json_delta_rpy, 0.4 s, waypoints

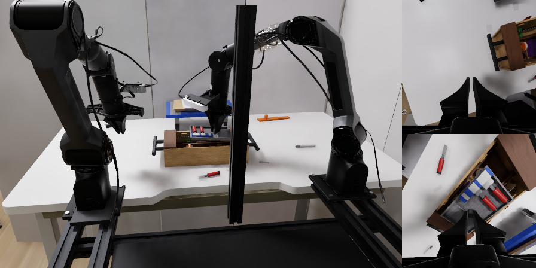R 268 -22 101, 5 5 -100, 72 69 7, 11. L 227 271 131, 33 -9 -94, -25 -97 0, 6. Camera -617 126 475, 91 -10 -40, -11 -99 0

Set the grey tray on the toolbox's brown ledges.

{"right": {"position": {"x": -2.1, "y": -0.6, "z": -5.5}, "rotation": {"roll": -0.8, "pitch": 0.7, "yaw": -0.1}, "grip": 0.00}, "left": {"position": {"x": 0.1, "y": 0.7, "z": -0.3}, "rotation": {"roll": -0.1, "pitch": 0.0, "yaw": 0.0}}}
